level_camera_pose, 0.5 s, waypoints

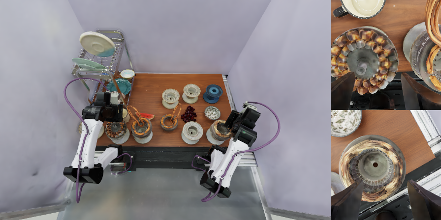R 393 713 317, 35 71 61, 86 0 -50, 57. L -287 737 370, 3 87 49, 100 0 -5, 57. Camera 961, 1 86 50, 100 -1 0
R598678329535571561586500450057 L428684342503587549600500495057

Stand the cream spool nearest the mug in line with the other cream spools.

R598678329535571560586500449057 L394695347492589545598498521058
